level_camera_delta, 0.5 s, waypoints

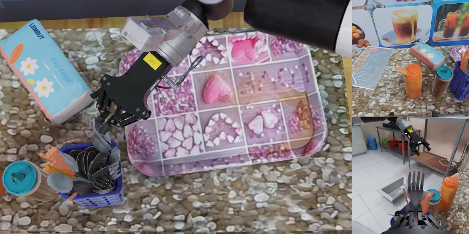R -110 674 171, -66 22 -72, -74 0 67, 7. L -392 701 -61, 0 58 82, 100 2 -1, 69. Camera 959, 0 97 26, 100 0 0

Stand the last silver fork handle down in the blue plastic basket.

R497539498500500500497
